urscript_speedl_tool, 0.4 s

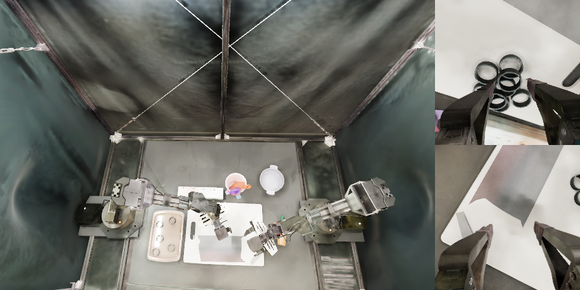R 141 1152 110, -56 81 -16, -48 -15 87, 52. L -20 1200 220, 0 100 0, -88 0 -47, 41. Camera 1234, 0 89 45, 100 0 0

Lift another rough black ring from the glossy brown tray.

speedl(in_tool([0.038, 0.078, -0.008, -0.28, 0.59, 0.31]), a=5) # right
rq_move(51) # right
speedl(in_tool([0.002, 0.004, -0.032, 0.00, -0.01, 0.00]), a=5) # left
rq_move(91) # left
